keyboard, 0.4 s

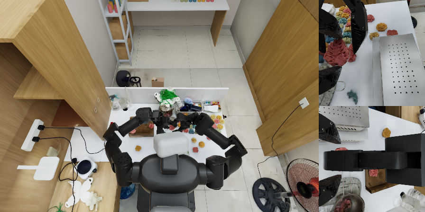R 88 1206 548, -63 77 8, 4 -6 100, 66. L 87 1209 549, 51 86 3, -86 51 6, 59. Camera 1395, -2 85 53, 100 2 0

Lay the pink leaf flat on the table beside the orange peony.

R> a1 x30 L> z14
